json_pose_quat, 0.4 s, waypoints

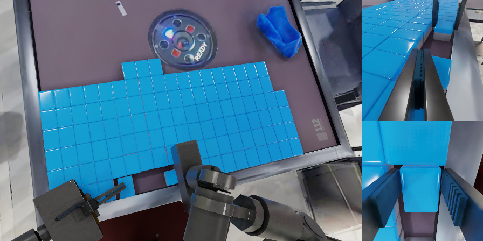R 354 -150 31, 0 1 -100, -100 -5 0, 40. L 353 6 42, 33 -89 -32, -94 -35 0, 0. Camera 386 -45 653, 18 -21 -96, -18 -97 18
{"right": {"position": [0.354, -0.150, 0.031], "rotation": [0.002, -0.725, 0.688, 0.002], "gripper": 0.040}, "left": {"position": [0.353, 0.006, 0.042], "rotation": [0.330, 0.668, -0.464, 0.479], "gripper": 0.000}}

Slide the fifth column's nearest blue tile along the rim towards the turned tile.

{"right": {"position": [0.355, -0.151, 0.055], "rotation": [0.001, -0.735, 0.678, 0.001], "gripper": 0.051}, "left": {"position": [0.349, -0.017, 0.040], "rotation": [0.332, 0.674, -0.463, 0.470]}}
